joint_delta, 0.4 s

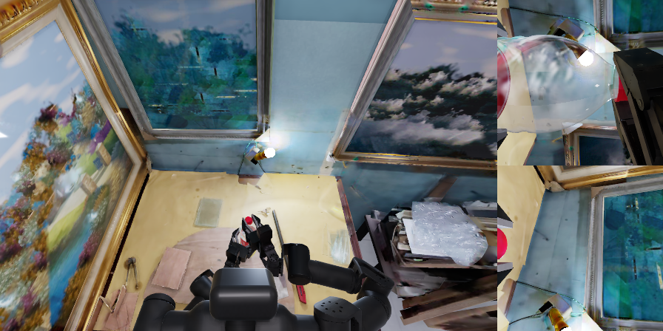R joints -42 -51 66 -145 -65 18 -59, 407 -13 334, 89 43 -17, 43 -90 0, 33. L joints 10 19 -37 -121 5 9 17, 410 -16 212, 91 -42 0, -42 -91 0, 82. Camera -78 -8 1236, 65 0 -76, 3 -100 2

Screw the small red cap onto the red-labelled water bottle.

R507533506503510510435467 L490497472503492509559478
